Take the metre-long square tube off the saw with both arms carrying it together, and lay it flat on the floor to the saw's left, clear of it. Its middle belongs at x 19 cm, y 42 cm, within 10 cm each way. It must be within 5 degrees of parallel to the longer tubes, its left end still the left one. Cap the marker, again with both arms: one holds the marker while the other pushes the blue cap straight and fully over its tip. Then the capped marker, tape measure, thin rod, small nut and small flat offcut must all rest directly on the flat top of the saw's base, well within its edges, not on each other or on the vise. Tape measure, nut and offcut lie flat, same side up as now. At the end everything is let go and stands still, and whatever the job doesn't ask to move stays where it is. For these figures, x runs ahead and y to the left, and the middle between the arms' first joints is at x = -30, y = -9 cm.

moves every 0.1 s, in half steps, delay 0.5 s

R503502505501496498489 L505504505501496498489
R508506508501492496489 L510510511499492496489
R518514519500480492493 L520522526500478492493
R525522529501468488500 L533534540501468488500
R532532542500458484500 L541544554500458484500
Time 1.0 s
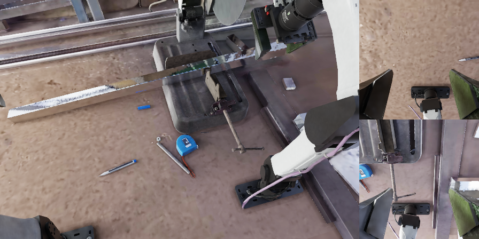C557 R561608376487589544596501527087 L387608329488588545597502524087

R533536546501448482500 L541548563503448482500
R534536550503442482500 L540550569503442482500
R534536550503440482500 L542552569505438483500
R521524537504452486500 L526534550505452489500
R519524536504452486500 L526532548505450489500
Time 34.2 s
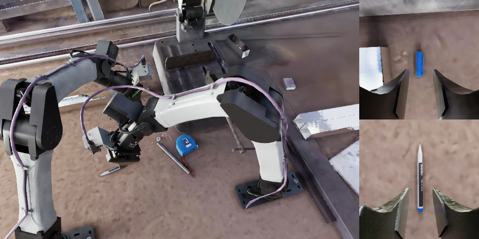C557 R449673324438572468457502590037 L464671382568572514520500402037

R506532491 L500562494491498502500
R506528493 L500562492491498504500
R506526491 L499566487489498503500
R506526491 L499566487489498503500
R508524492 L498564485487498503500
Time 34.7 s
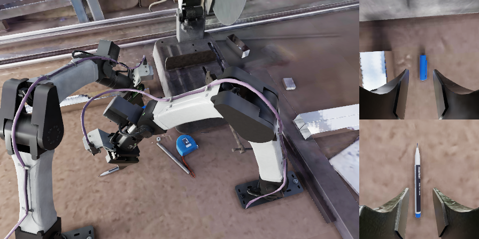C557 R448676324438572469457502590037 L465672384569571516520503402037

R508522492 L498560485487498503500
R508520492 L498558485489498503500
R509520490 L498558485489498503500
R508518492 L498558485489498503500
R504510493 L499550487489498503500
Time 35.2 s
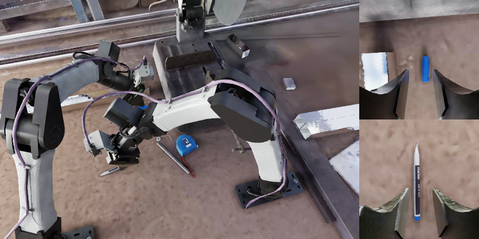C557 R447677324437571469457501590037 L465673384569570516520504402037

R499502496 L500530492493498502500
L501510498
hold
hold
hold
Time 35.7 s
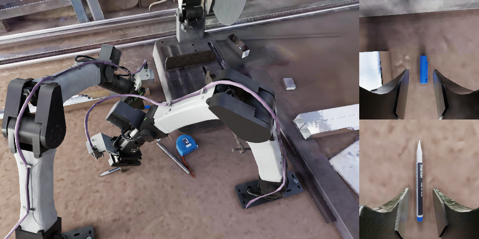C557 R449680323438572469456501590037 L465679383568572514520500402037

L497502497
L497502497
L497502497
L497502497
L497502497
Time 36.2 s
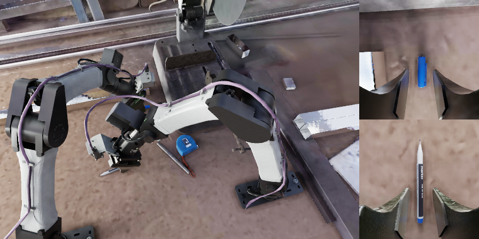C557 R448680323437572469456501590037 L466680383569571514520499402037

L497500497
hold
R502500501500500500463 L497502497498500501463
R500500500500500500463 L497500497498500501463
R500500500500500500481 L499500496498500501481
R502500501500500500492 L499500496498500501490
R502500501500500500492 L499500496498500499490
R500500500500500500492 L499500496498500499490
R500494500 L499494496
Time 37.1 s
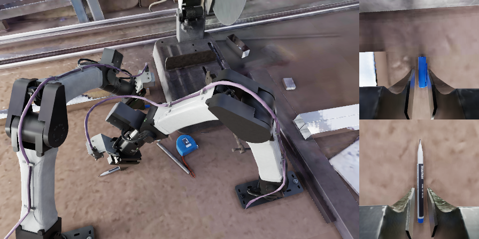C557 R448680323437572469457501590009 L465680384568572515521501402011

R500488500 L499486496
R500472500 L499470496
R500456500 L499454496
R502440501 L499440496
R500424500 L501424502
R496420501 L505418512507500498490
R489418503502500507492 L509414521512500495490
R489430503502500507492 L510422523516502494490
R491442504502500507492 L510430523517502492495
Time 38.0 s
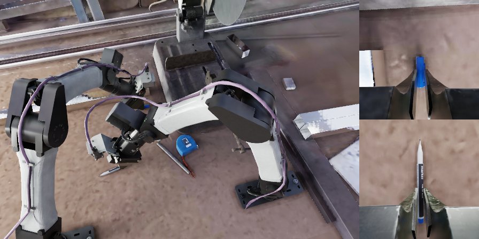C557 R449680323438572469457502590009 L465680382567573512521497402011

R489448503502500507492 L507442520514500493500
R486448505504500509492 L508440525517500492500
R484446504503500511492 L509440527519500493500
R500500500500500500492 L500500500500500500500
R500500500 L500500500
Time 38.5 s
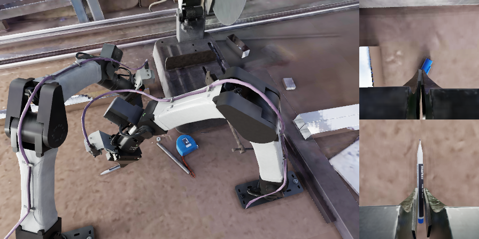C557 R450675322440574468457504590009 L464676380566575509521493403000

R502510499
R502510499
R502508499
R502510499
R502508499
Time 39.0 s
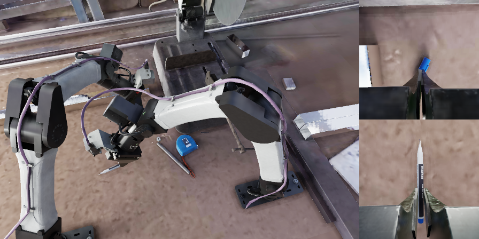C557 R450674323440573468457504590009 L464676380565575509521493403000

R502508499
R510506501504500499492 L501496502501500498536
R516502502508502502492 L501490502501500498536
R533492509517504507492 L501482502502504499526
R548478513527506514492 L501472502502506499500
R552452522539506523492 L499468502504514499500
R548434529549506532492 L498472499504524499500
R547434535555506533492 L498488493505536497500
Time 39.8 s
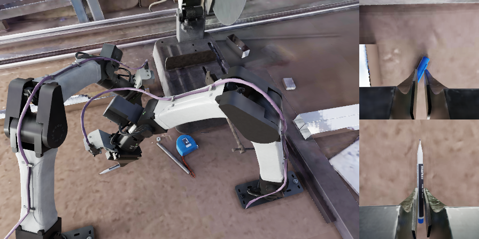C557 R451674323441574469457503590009 L464676379565575508521492403035

R549440540558506532492 L495510488501544496500
R551444542558508532492 L494536478497550495500
R552444545558508530492 L491544471493554494500
R550444544556510529492 L491538471494548492500
R541444542552508528492 L490526475495540488500
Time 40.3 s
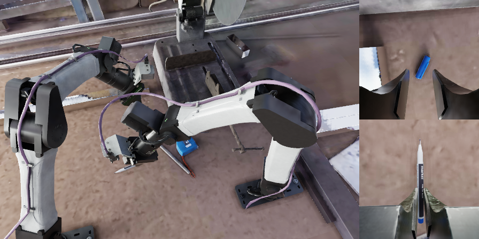C557 R465670323436576485462486591009 L464667382565575508514498401036

R533452538547508525492 L488522474493532488500
R515462531534506519492 L489520478492522490500
R511466528531506516492 L493522481490514491500
R510468525527504515492 L494524482490510491500
R517470523527504515492 L495524486490508491500
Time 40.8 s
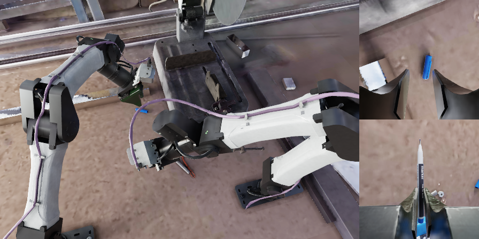C557 R479663326427568508469456584009 L465670381565575492486502401036

R513470520524504517492 L495524488490506491500
R509472519523504516492 L494524490490506491500
R506474516519502513492 L494522490491504494500
R506474516519502513492 L496512493495502497500
R506472516519502513492 L501500496
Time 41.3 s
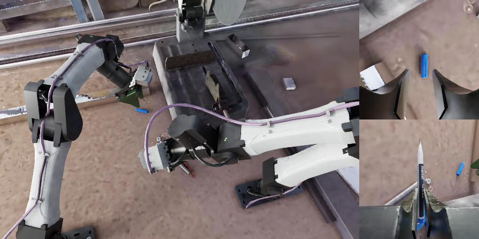C557 R484659329424562520473443578009 L464669380565575486476503403036

R509476515519502513492 L503498497
R503478513517502513492
R499480512513502512492
R494480513511502511492
R495482511510502511492
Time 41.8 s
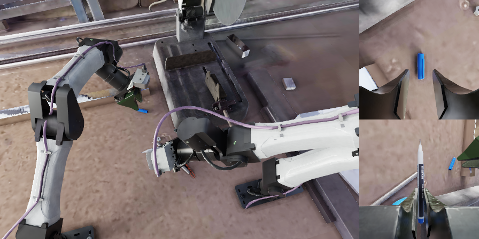C557 R487657330423558525476437574009 L463673379567572482474500403036

R495482511510500511492
R495482511510500511492
R495482509508500510492
R494484509506502508492
R496490507505502505492
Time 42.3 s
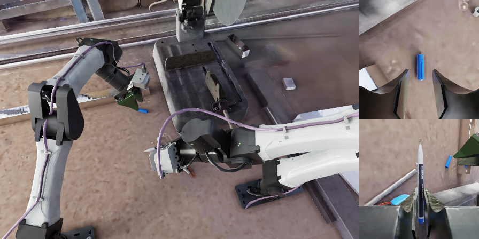C557 R488657330422557527477435572009 L463672379568571482474500403036

R499496504
L499496502
L499496502
L499496504
L499496504
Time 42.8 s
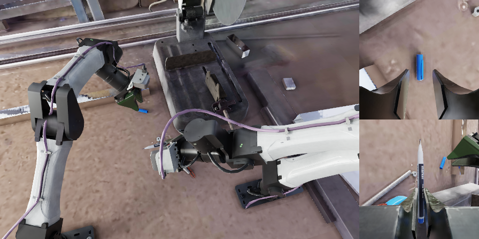C557 R487654331420552529480431569009 L463673378568571481474499403036

L499496504
L499496504
L499496504
L499496502
L501502504
L501508504
L500516506
L500524506502498501500
L498530506
L499526504
L500520506
L500522506
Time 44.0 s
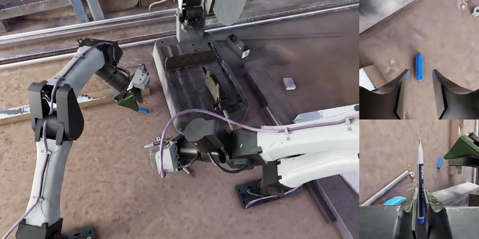C557 R487654331420552530481430569009 L463673378568571481474499403036

L499526502500496500500
L499520504
L499518504
L502506509
L503504505
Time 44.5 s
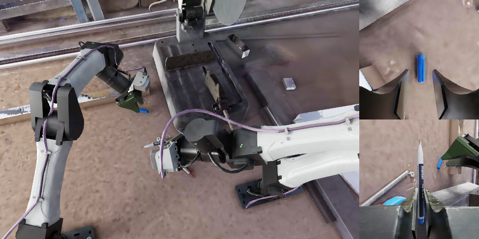C557 R487654331420552530481430569009 L463677379568571482474500403036

L501504502
hold
hold
hold
L499504502
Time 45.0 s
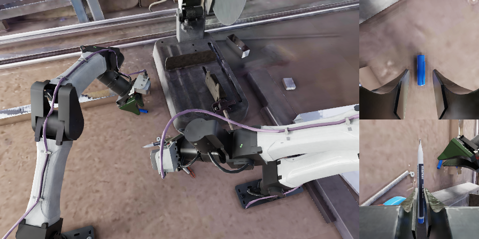C557 R487654331420552530481430569009 L463680379568571482475499403036

L499506502
L499506502
L500506500
L500506500
L500506500
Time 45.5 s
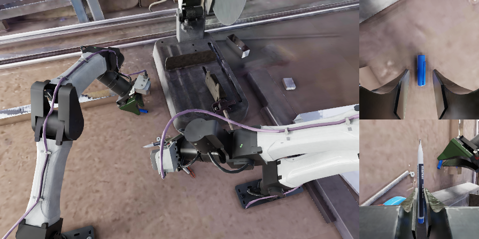C557 R487654331420552530480430569009 L463680379568571482476499403036

L499506502
L499506502
L499506502
L502506501
L500506500
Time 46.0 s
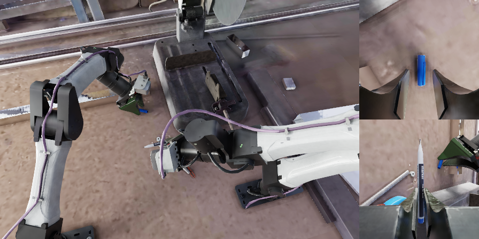C557 R487654331420552530480430569009 L463680379568571483476500403036

L499506498
L499506498
L501506498
L501504498
L499502498
L499500498
L499500498498500501464
L499500498498500501464
L499500498498500501481
L499500498498500501490
L499500498498500501490
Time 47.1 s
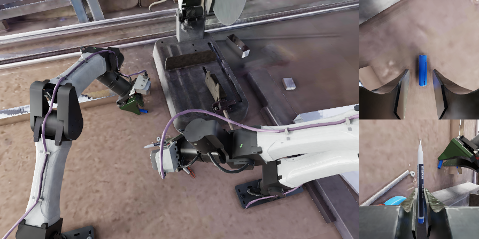C557 R487654331420552530480430569009 L464680379568571484476501403036

L499500498498500501490
hold
hold
hold
hold
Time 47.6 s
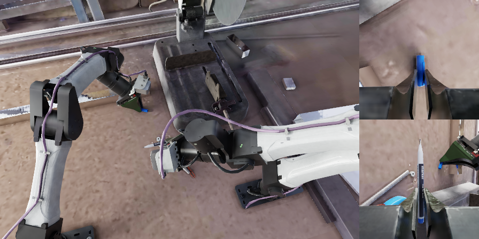C557 R487654331420552530480430569009 L464680379568571484476501403011

hold
hold
hold
hold
L501498504
L502494507502500499490
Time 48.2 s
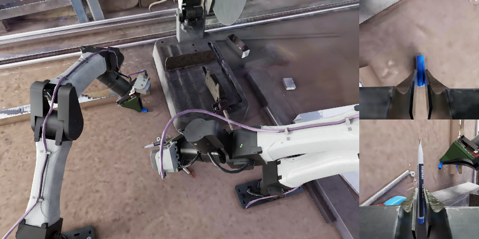C557 R487654331420552530480430569009 L463680379568571483476499403011

L502486509504500499490
L502478509505500497490
L502462509507500498490
L502448507
L502442499501502498490
L500436492498502499490
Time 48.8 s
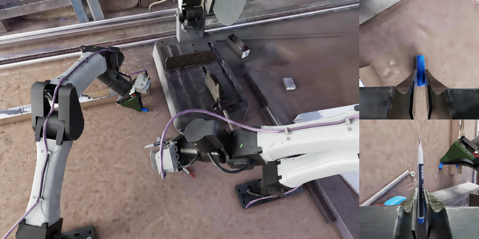C557 R487654331420552530480430569009 L463680380568572483476500403011

L498452483494502500490
L497476472487500501490
L496494474487500501490
L498502483492500500490
L500502492
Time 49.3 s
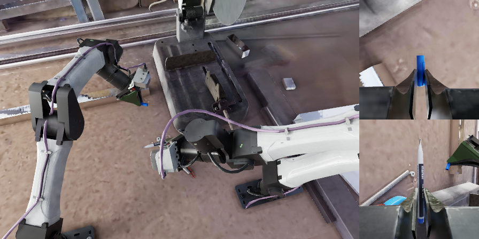C557 R487654331420552530480430569009 L464670383568572487476505403011

L502502494
L501502496
L502502494
L501502496
L501502496
